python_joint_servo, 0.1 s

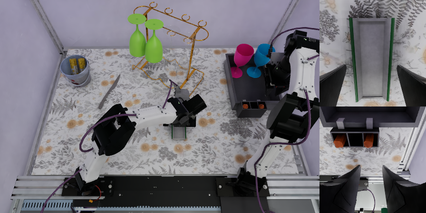R joints -19 111 113 -85 -3 -20, 332 -427 190, 13 0 -99, 0 -100 0, 35. L joints -59 122 93 -42 -25 -53, 279 -63 32, 52 -2 -85, -3 -100 1, 86. Camera -173 11 945, 50 1 -86, 1 -100 -1
right.servo_j([-0.339, 1.937, 1.968, -1.484, -0.046, -0.342])
right.gripper.move(0.035)
left.servo_j([-1.033, 2.124, 1.618, -0.732, -0.433, -0.920])
left.gripper.move(0.086)

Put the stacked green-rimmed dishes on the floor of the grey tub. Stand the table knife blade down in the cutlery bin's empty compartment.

right.servo_j([-0.307, 1.863, 1.851, -1.412, -0.052, -0.307])
right.gripper.move(0.077)
left.servo_j([-1.033, 2.113, 1.628, -0.747, -0.433, -0.920])
